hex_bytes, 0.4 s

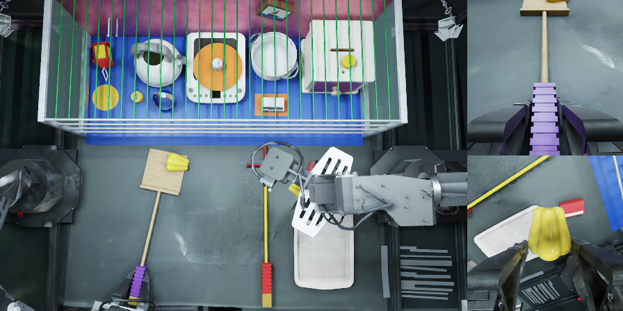R 165 650 -13, 1 100 0, 48 0 88, 46. L -219 839 -222, 17 52 83, 98 0 -21, 22. Camera 853, 2 100 9, 100 -2 0

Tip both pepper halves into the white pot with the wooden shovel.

8008008008058047FB7E8A6C87D7627D07DA80CFFF
